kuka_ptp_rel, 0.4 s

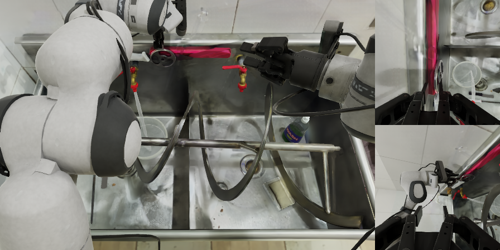R joints -22 -27 3 -146 85 110 -37, 505 -143 782, 56 79 -26, 0 -31 -95, 45. L joints -5 34 -5 -82 6 128 76, 766 89 557, 22 0 -97, -97 -1 -22, 24. Camera 73 3 1250, 47 -1 -88, -1 -100 0

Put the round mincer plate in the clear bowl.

R: GRIP(45.0)
L: PTP_REL {A1 0.22, A2 -0.07, A3 -0.26, A4 -0.09, A5 0.17, A6 0.00, A7 -0.06}
L: GRIP(25.1)
